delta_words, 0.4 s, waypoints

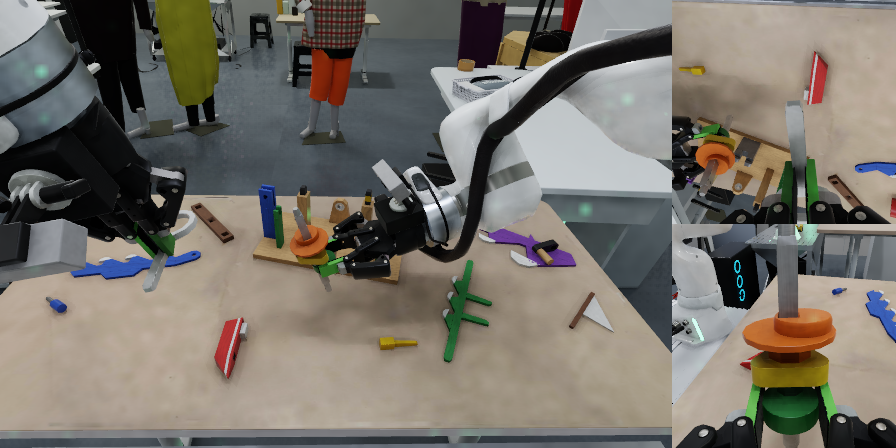R -11 410 443, -93 24 -27, -28 -2 96, 40. L -182 261 305, 17 95 25, -97 20 -13, 9. Camera 557, 1 61 80, 100 -2 0

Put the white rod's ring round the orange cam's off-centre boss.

R left 1 away 1 tipleft 1 close 40 L right 45 up 13 away 25 tipaway 5 cw 12 tipright 1 close 9
